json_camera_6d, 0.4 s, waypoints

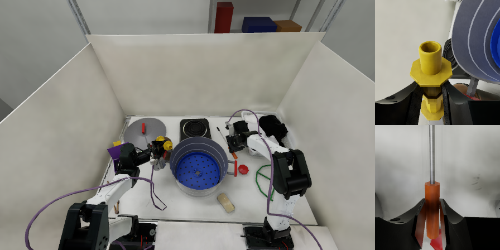R 272 154 933, -13 25 96, 95 -24 19, 19. L -108 97 764, 88 -34 33, 23 92 33, 24. Camera 873, -2 -65 -76
{"right": {"position": [0.272, 0.154, 0.933], "rotation": [-0.275, -0.939, 0.208, 0.953, -0.237, 0.190], "gripper": 0.019}, "left": {"position": [-0.108, 0.097, 0.764], "rotation": [0.416, 0.212, -0.885, 0.232, 0.916, 0.328], "gripper": 0.024}}

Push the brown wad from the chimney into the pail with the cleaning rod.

{"right": {"position": [0.273, 0.153, 0.933], "rotation": [-0.280, -0.938, 0.204, 0.952, -0.244, 0.187], "gripper": 0.001}, "left": {"position": [-0.108, 0.089, 0.761], "rotation": [0.415, 0.239, -0.878, 0.248, 0.899, 0.362], "gripper": 0.000}}
